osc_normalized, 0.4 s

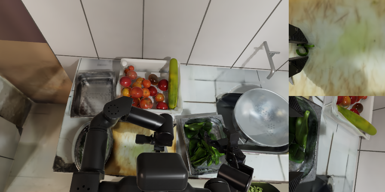R 381 -336 150, 80 21 -56, 26 -97 2, 103. L 271 -31 24, 0 0 -100, 100 -3 0, 28. Camera 4 47 1186, 48 2 -88, 7 -100 2

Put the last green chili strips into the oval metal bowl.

[0.000, 0.000, 0.000, 0.000, 0.000, 0.000, -1.00, -0.002, -0.003, 0.003, 0.000, 0.000, 0.000, 0.54]
